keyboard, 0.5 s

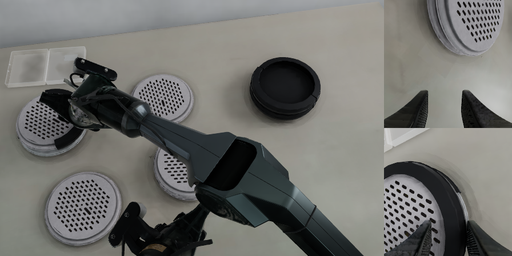R -239 652 413, -39 84 38, 88 46 -11, 34. L -2 631 168, 33 76 56, 55 -64 54, 33. Camera 709, 0 86 51, 100 0 0

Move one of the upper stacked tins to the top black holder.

R> d7 r14 s8
